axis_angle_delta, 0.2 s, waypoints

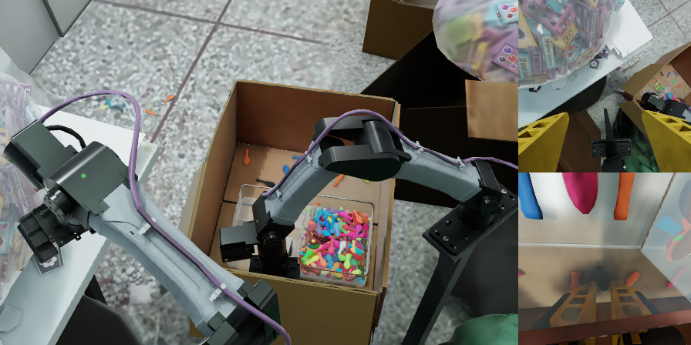R 177 46 -156, -21 5 -98, -68 -72 11, 14. L 277 349 303, 46 -2 -89, 0 -100 2, 93. Camera -279 463 1094, 47 -38 -80, -63 -78 0

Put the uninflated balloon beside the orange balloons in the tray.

right position: 0.0 -0.2 0.4; rotation: -0.62 -0.32 -0.72 0.8; gripper: 0.0
left position: 0.0 0.0 0.0
